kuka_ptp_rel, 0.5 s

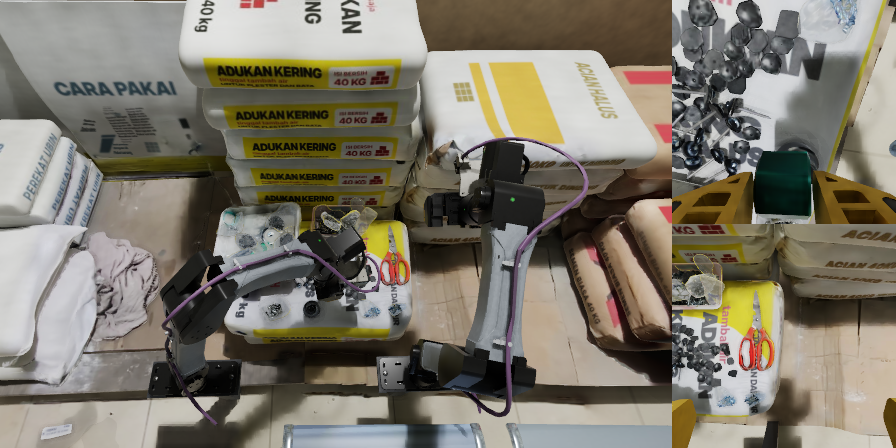R joints -13 76 97 -83 -5 -12, 273 -316 381, 47 -2 -88, 0 -100 2, 93. L joints -57 111 79 -51 3 23, 204 -58 127, 4 -14 -99, -98 -18 -1, 26. Camera -113 -43 1036, 48 -3 -88, -2 -100 2

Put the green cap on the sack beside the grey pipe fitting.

L: PTP_REL {A1 -3.96, A2 9.16, A3 -3.33, A4 10.64, A5 -0.22, A6 -0.56}
L: GRIP(21.1)
